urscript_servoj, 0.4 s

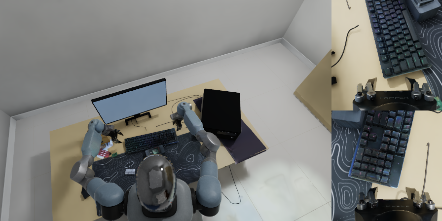R joints 5 77 -33 37 -23 7 -74, 631 -109 70, 0 18 -98, 90 42 8, 62. L joints 14 -47 10 -53 10 -8 78, 543 334 71, 6 -41 -91, -100 4 -8, 63. Camera -114 -42 1486, 55 1 -84, -3 -100 -2
servoj([0.0786, 1.3430, -0.5818, 0.6469, -0.4034, 0.1262, -1.2990]) # right
rq_move(102) # right
servoj([0.2423, -0.8223, 0.1818, -0.9327, 0.1832, -0.1483, 1.3618]) # left
rq_move(100) # left

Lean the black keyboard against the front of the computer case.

servoj([0.0845, 1.3332, -0.6084, 0.6517, -0.3882, 0.1184, -1.2900]) # right
rq_move(103) # right
servoj([0.2417, -0.8223, 0.1821, -0.9308, 0.1832, -0.1491, 1.3618]) # left
rq_move(103) # left
